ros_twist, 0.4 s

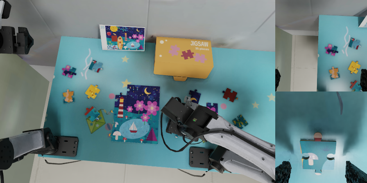R 97 -168 29, 2 3 -100, -22 -97 -3, 66. L 276 354 299, 45 -2 -89, 2 -100 3, 94. Camera 3 -17 854, 27 2 -96, 8 -100 0

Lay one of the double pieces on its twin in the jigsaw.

right_twist: {linear: {x: 0.001, y: 0.002, z: -0.001}, angular: {x: 0.00, y: -0.01, z: 0.00}}
right_gripper: {position: 0.066}
left_twist: {linear: {x: 0.000, y: 0.000, z: 0.000}, angular: {x: 0.00, y: 0.00, z: 0.00}}
left_gripper: {position: 0.094}
